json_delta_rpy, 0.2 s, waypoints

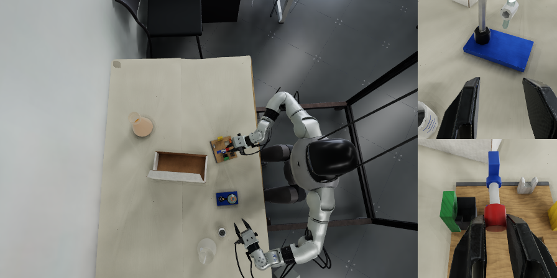R 298 -132 50, 82 15 -55, 18 -98 -1, 16. L 295 209 83, 30 -83 -47, -94 -35 2, 33. Camera 417 89 1143, -2 -25 -97, -100 10 0

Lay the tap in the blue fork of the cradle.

{"right": {"position": {"x": -3.1, "y": -1.4, "z": -3.9}, "rotation": {"roll": -0.3, "pitch": 0.5, "yaw": -0.1}, "grip": 0.02}, "left": {"position": {"x": 0.1, "y": 0.2, "z": 0.0}, "rotation": {"roll": -0.2, "pitch": 0.1, "yaw": 0.1}, "grip": 0.41}}
